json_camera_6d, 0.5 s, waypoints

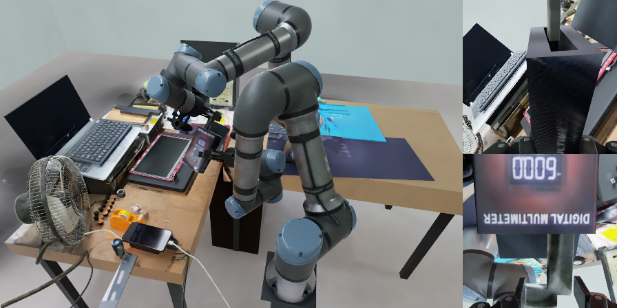R -69 -147 1169, 50 17 85, -75 -40 52, 54. L -105 5 1165, -84 -6 54, 52 21 83, 34. Camera 899, 0 -77 -64
{"right": {"position": [-0.069, -0.147, 1.169], "rotation": [-0.429, 0.900, 0.075, -0.751, -0.402, 0.524], "gripper": 0.054}, "left": {"position": [-0.105, 0.005, 1.165], "rotation": [0.167, -0.975, 0.147, 0.522, 0.214, 0.826], "gripper": 0.034}}

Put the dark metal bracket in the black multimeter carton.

{"right": {"position": [-0.088, -0.110, 1.173], "rotation": [-0.429, 0.900, 0.070, -0.753, -0.400, 0.523], "gripper": 0.046}, "left": {"position": [-0.104, 0.005, 1.165], "rotation": [0.167, -0.975, 0.147, 0.522, 0.214, 0.826], "gripper": 0.015}}
